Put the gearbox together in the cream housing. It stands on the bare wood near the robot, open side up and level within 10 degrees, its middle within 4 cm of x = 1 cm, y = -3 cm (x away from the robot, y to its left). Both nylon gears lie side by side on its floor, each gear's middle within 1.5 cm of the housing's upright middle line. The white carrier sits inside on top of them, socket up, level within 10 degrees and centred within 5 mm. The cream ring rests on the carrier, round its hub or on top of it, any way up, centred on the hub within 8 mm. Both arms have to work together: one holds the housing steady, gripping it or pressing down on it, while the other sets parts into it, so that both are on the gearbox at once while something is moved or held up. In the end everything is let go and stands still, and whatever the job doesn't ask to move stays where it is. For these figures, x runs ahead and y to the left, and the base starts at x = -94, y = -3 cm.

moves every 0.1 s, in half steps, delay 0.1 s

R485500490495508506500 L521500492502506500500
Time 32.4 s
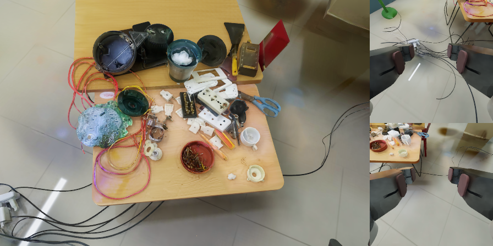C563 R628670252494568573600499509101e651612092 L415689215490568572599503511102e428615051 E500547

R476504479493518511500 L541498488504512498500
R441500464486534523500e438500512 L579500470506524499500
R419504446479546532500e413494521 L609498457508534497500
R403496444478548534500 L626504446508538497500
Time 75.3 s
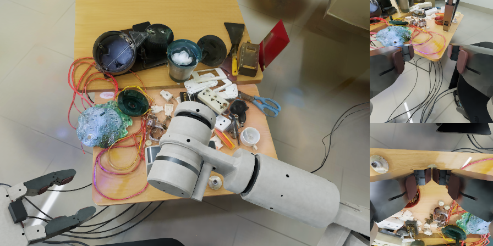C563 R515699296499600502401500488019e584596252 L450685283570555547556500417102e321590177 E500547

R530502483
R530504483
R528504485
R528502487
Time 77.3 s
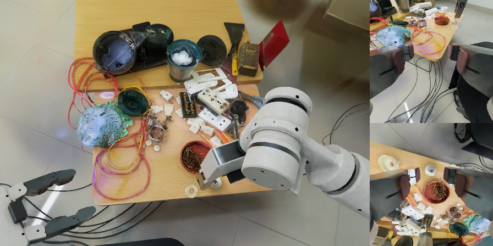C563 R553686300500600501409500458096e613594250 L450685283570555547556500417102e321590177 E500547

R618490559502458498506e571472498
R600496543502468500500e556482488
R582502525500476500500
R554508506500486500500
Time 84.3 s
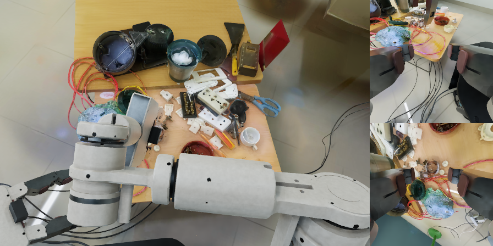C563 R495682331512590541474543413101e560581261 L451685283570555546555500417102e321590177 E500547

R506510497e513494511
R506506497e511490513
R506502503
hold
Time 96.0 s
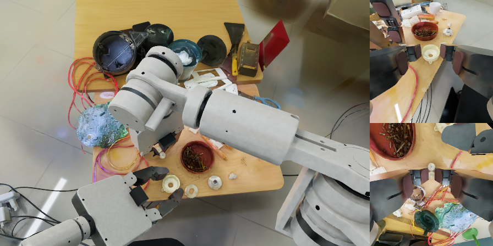C563 R502696320501600501419501442021e564574269 L512692293564561546558501419059e390616177 E500547

R498486502
R500492500
hold
hold
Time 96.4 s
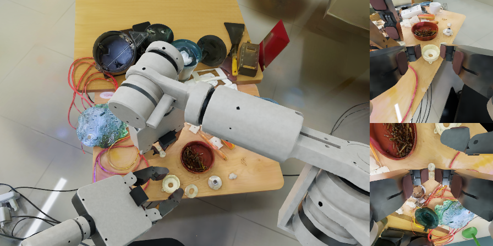C563 R502695320501600501419501442021e565574270 L512692293564561546558501419059e390616177 E500547

hold
R500502498
R502504496
R505508494
R505510492
R505512492
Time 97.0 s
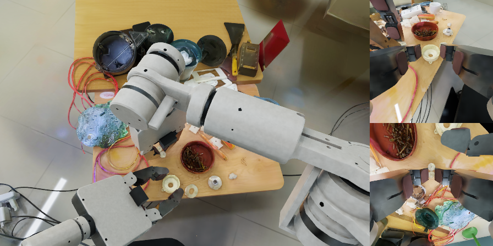C563 R503696320501600501418501442021e566575270 L512692293564561546558501419059e390616177 E500547

R505512492
R503510494
R502508498
R500504500
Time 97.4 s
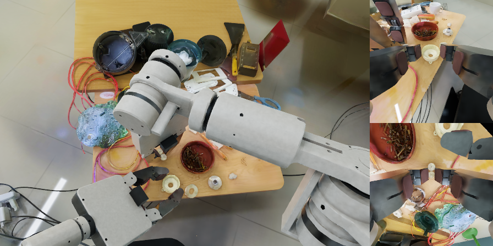C563 R503698319501600501418501442021e567576269 L512692293564561546558501419059e390616177 E500547

R500504500
R500502500500498500516
R500500498500498500516
hold
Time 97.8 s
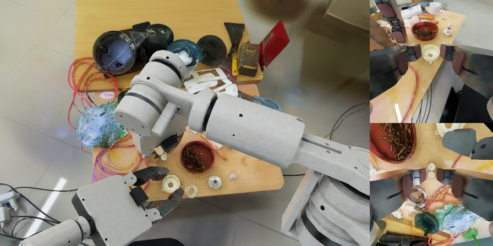C563 R504698319501600501419501442037e567576269 L512692293564561546558501419059e390616177 E500547

hold
R500500504
R498500504500500500506
R495498508
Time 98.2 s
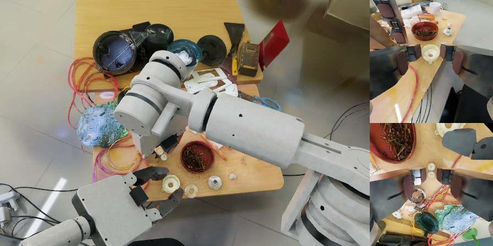C563 R504698319501600501419501442034e566576269 L512692293564561546558501419059e390616177 E500547

R493498509
R493500507500500500494
R493502507500500500495
R495504506
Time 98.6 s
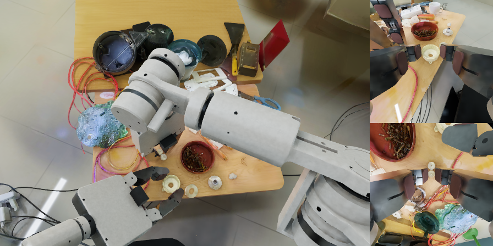C563 R503699320501600501419501442025e564575269 L512692293564561546558501418059e390616177 E500547

R500504500500500500505
R500504498
R500500498
R503504494500500500493
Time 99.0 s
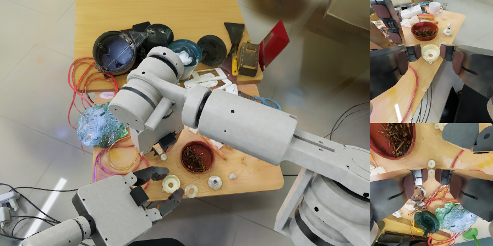C563 R502698321501600501419501442029e564574269 L512692293564561546558501418059e390616177 E500547

R500502498500500500494
R500500498500500500505
hold
hold
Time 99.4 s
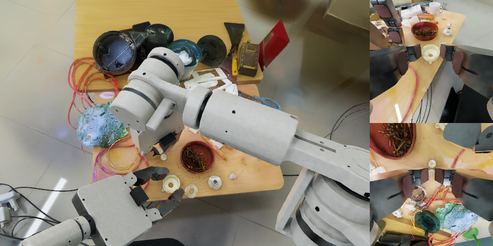C563 R502698321501600501419501442022e564575269 L512692293564561546558501418059e390616177 E500547

hold
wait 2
R500492500
R500482502
R500464502
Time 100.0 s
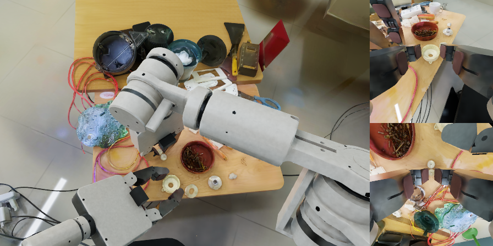C563 R502697320501600501419501442022e565574269 L512692293564561546558501418059e390616177 E500547

R500448502
R505442486500496500500
R513442471500494500500
R521454452500492500500
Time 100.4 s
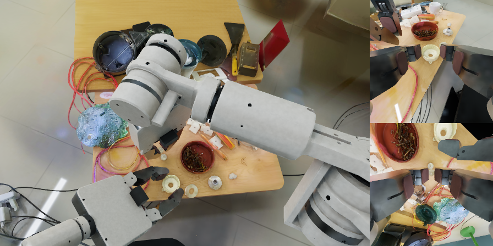C563 R504686317501600501420501440022e571574271 L512692293564561546558501419059e390616177 E500547

R524462438500490502500
R523476430500490502500e547544475
R522486428500494500500e534550465
R513504429
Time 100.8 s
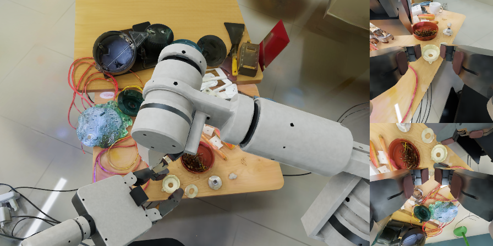C563 R508680303501600501424502435022e580580269 L512692293564561546558501419059e390616177 E500547

R512514441
R512526465
R510534485
R510534499
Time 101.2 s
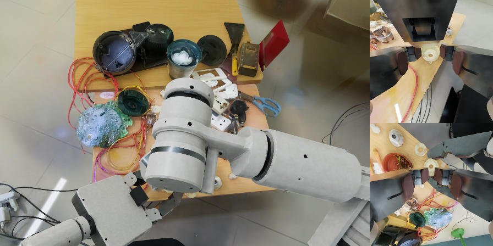C563 R510684295500600501424501435022e584585264 L512692293564561546558501419059e390616177 E500547

R508534505
R505528507
R506522505
R506514501
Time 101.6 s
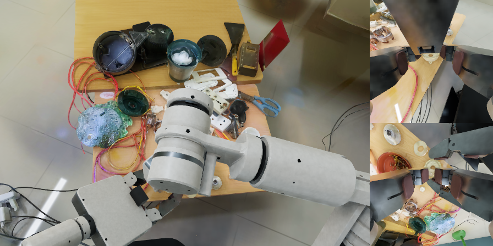C563 R511690297500600501424501435021e585587263 L512693293564561546558501419059e390616177 E500547

R504508496e501510488
R502504496e499510490
R500504496
hold
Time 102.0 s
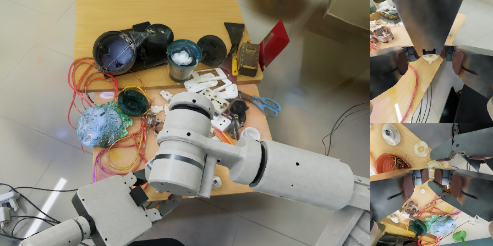C563 R512692296501600501424501435021e585588262 L512693293564561546558501419059e390616177 E500547

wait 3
R500498502
R500496504
R501494506
R503494508
R504500504
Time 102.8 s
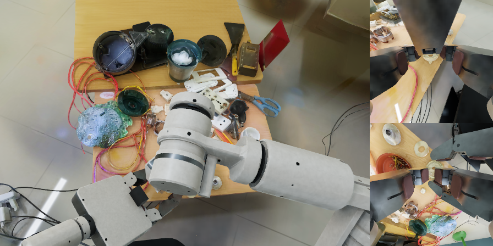C563 R512691297501600501424501435021e585588262 L512693293564561546558501419059e390616177 E500547

R502504498
R502504496
R502502498
hold
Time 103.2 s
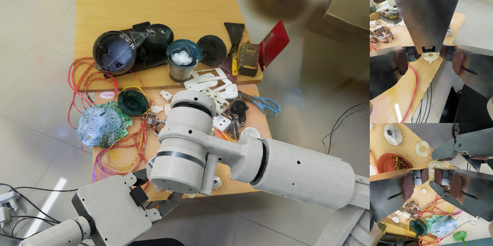C563 R513691297501600501424501435021e586588262 L512693293564561546558501419059e390616177 E500547

hold
hold
hold
R500500502500498500519
R500500500500498500519
